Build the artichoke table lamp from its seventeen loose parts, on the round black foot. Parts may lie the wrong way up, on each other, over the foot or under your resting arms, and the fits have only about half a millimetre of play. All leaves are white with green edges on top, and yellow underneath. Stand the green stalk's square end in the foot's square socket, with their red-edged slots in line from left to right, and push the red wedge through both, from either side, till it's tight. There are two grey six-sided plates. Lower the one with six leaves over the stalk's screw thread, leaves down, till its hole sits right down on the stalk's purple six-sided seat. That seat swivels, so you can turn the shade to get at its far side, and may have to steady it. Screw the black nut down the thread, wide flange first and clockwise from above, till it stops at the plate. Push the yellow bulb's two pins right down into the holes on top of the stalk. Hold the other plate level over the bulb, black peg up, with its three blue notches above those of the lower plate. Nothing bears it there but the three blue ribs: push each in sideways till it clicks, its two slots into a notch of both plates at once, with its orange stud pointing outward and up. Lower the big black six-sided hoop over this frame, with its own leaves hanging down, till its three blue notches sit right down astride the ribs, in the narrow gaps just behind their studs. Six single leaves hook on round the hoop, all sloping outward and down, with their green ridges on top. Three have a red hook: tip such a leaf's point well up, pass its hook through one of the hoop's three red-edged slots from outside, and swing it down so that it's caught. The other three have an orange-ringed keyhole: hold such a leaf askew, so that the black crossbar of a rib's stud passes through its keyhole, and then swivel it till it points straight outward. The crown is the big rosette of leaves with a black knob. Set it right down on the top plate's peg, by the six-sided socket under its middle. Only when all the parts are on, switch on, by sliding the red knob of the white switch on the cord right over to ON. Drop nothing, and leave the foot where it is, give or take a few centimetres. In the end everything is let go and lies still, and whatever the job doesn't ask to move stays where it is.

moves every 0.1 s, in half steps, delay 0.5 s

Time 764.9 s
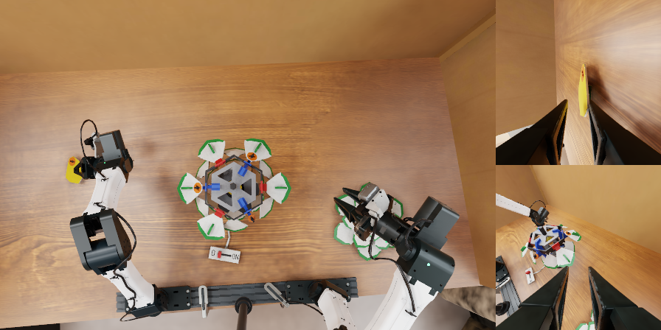C583 R558696258434549557570511571027 L370770279411545496544589513028

L500500500499500502495
hold
hold
hold
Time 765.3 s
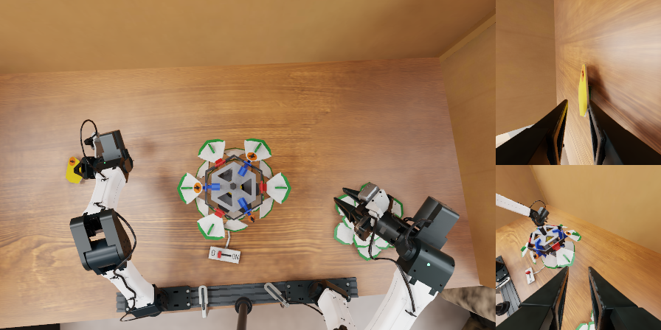C583 R558696258434549557570511571027 L370770279411545496544589513023

L501500498500498500491
L501500498498500499491
hold
hold
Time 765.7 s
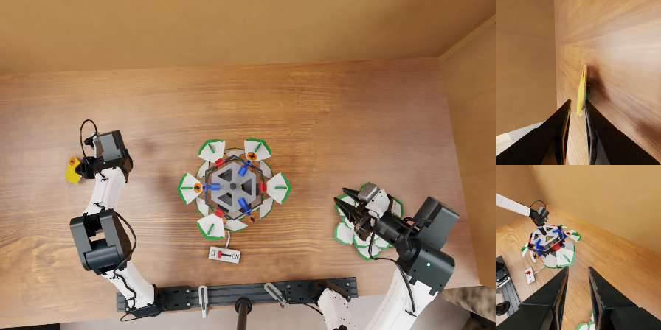C583 R558696258434549557570511571027 L370770279411545496544589513019

hold
hold
L500500500500498500492
L500500500500500500492
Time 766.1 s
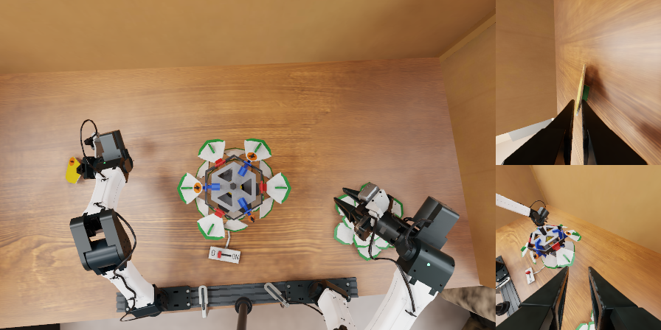C583 R558696258434549557570511571027 L370770279411545496544589513009

hold
L499498504
hold
hold
hold
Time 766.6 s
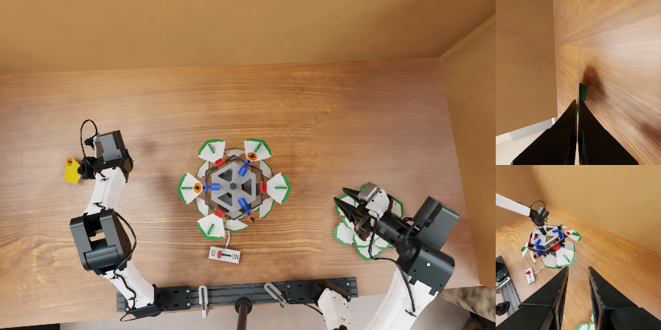C583 R558696258434549557570511571027 L370770278411545495545589512003

hold
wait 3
L501488498
L499478496
L501444496
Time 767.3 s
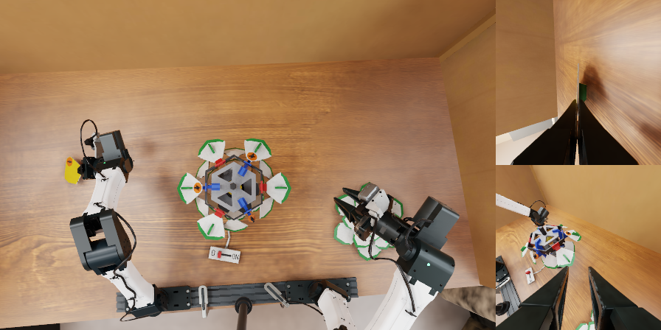C583 R558696258434549557570511571027 L370770279411545495544589512003

L505418493
L525396500507502492499
L542380513517504487499
L564374522530506481499
L579378528535506478499
L594388528535508472499
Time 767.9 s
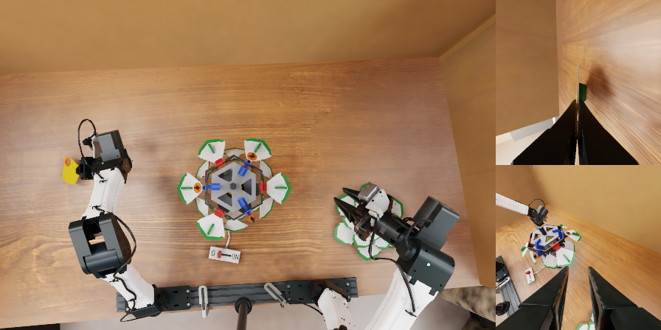C583 R558696258434549557570511571027 L370765277411545495545589511003

L597396525536506470499
L602404523537506466499
L608408523540504465499
L615414521541504461499
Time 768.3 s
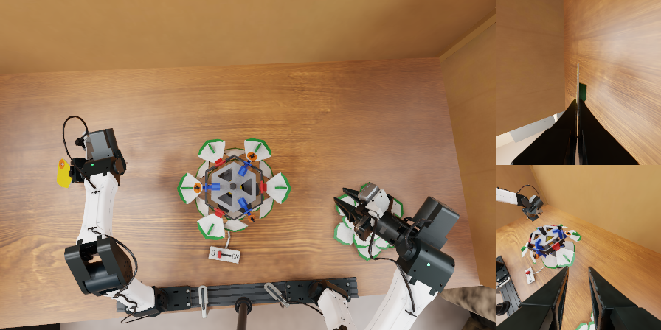C583 R558696258434549557570511571027 L377744274415553497552584512003

L622418521540506459499
L628424517539506456499
L630426516539506454499
L635432513537506454499
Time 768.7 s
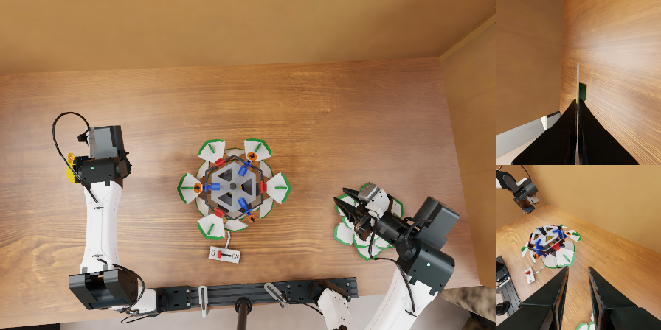C583 R558696258434549557570511571027 L391729275423563507563575518003

L636434511538506452499
L638438510536506451499
L642440507534506450499
L645444504532506450499
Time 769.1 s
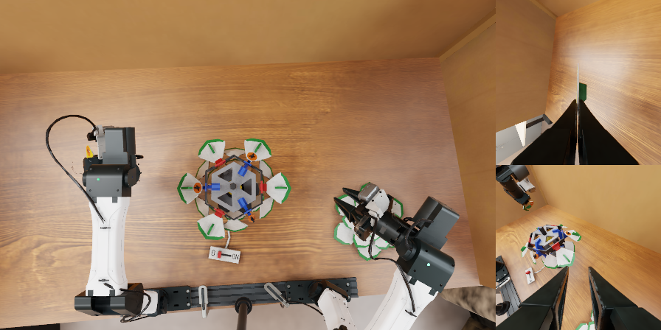C583 R558696258434549557570511571027 L409715277436574521577559526003

L645448502533508448499
L644452499531508447499
L646452500531508447499
L648454501531508447499
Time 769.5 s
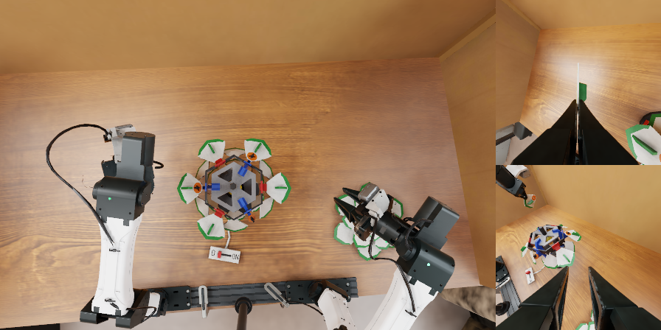C583 R558696258434549557570511571027 L429704278454580539588536530003

L649458499531508447499
R497498520497500503500 L646468494528508449499
R494498542495498509500 L642484488523508451499
R492496567490498516500 L644500489518508453499
